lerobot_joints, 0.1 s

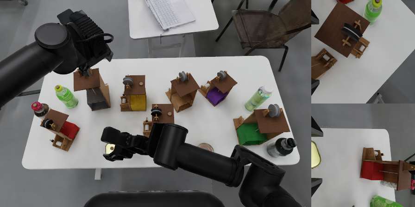R joints -35 -16 71 -102 -31 46 9, 333 185 100, 15 75 -64, 98 -19 0, 67. L joints -89 36 -93 -75 167 6 85, 583 208 284, 14 15 -98, 69 -72 -1, 85. Camera 147 -11 875, 43 2 -90, 0 -100 -2
{"right_j1.pos": -34.8, "right_j2.pos": -16.3, "right_j3.pos": 70.9, "right_j4.pos": -102.0, "right_j5.pos": -30.5, "right_j6.pos": 45.6, "right_j7.pos": 8.7, "right_grip.pos": 63, "left_j1.pos": -89.1, "left_j2.pos": 35.6, "left_j3.pos": -93.2, "left_j4.pos": -74.7, "left_j5.pos": 167.0, "left_j6.pos": 6.1, "left_j7.pos": 84.9, "left_grip.pos": 80}

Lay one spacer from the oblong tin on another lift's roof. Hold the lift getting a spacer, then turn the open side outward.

{"right_j1.pos": -34.9, "right_j2.pos": -16.4, "right_j3.pos": 71.0, "right_j4.pos": -102.0, "right_j5.pos": -30.6, "right_j6.pos": 45.6, "right_j7.pos": 8.6, "right_grip.pos": 64, "left_j1.pos": -90.6, "left_j2.pos": 38.4, "left_j3.pos": -93.3, "left_j4.pos": -72.0, "left_j5.pos": 166.1, "left_j6.pos": 20.2, "left_j7.pos": 81.4, "left_grip.pos": 80}
